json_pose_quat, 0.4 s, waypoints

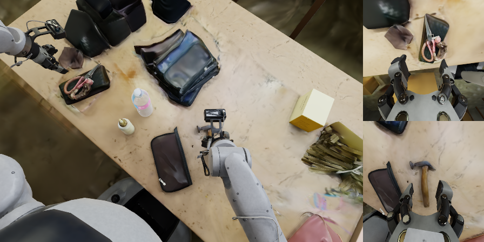R 437 25 94, 32 30 -90, 69 -72 0, 62. L 248 634 167, 26 -2 -97, -11 -99 -1, 77. Camera 240 11 891, 20 18 -96, 67 -74 0
{"right": {"position": [0.437, 0.025, 0.094], "rotation": [0.084, -0.905, -0.362, -0.208], "gripper": 0.062}, "left": {"position": [0.248, 0.634, 0.167], "rotation": [0.005, 0.990, -0.055, 0.131], "gripper": 0.077}}

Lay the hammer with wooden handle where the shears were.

{"right": {"position": [0.437, 0.004, 0.138], "rotation": [0.097, -0.897, -0.345, -0.258]}, "left": {"gripper": 0.078}}
